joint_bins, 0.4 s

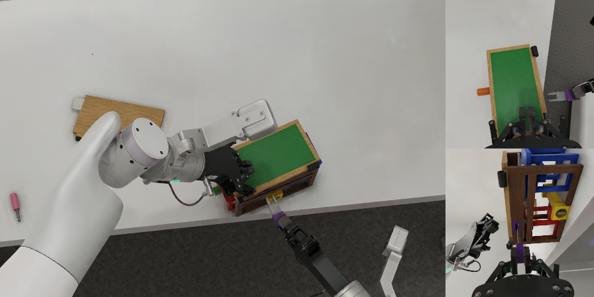R joints -10 11 -21 -84 93 10 18, 456 -43 86, 86 51 -3, -3 -2 -100, 9. L joints -65 26 76 -62 -34 28 -48, 540 12 137, 15 -62 -77, -97 -24 0, 4. Camera 193 89 1060, 38 -5 -92, -12 -99 0

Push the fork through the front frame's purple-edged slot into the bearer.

128 128 128 128 128 128 128 0 133 127 128 131 128 124 131 10
